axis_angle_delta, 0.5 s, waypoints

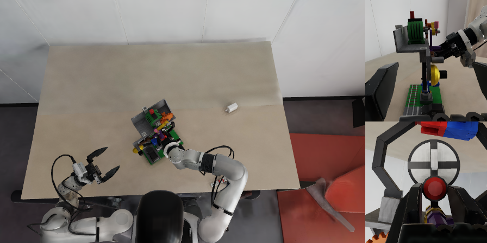R 343 46 175, 72 47 -52, -62 77 -16, 26. L 226 211 241, 62 -77 13, -78 -63 -1, 78. Camera 26 -43 1092, 38 1 -92, 4 -100 1

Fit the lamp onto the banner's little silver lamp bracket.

right position: 0.0 0.0 -0.5; rotation: -0.20 0.97 -0.14 0.7; gripper: 0.0
left position: 0.0 0.0 0.0; rotation: -0.65 0.74 0.17 0.1; gripper: 7.9
